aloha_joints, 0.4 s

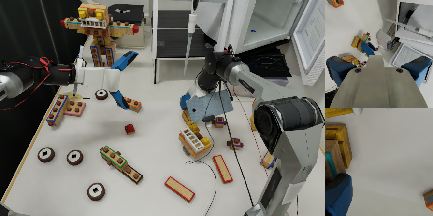R joints 12 104 -82 6 57 -50, 433 -164 71, 26 9 -96, -34 94 0, 29. L joints -4 97 -71 -66 56 118, 405 34 217, 39 -82 -43, 56 -16 81, 47. Camera -136 -16 705, 66 -5 -75, -3 -100 5
[-0.064, 1.687, -1.231, -1.161, 0.974, 2.053, 0.33, 0.217, 1.817, -1.435, 0.107, 0.997, -0.878, 0.20]

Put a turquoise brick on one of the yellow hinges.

[-0.064, 1.687, -1.231, -1.161, 0.974, 2.053, 0.33, 0.216, 1.813, -1.458, 0.107, 1.029, -0.877, 0.00]
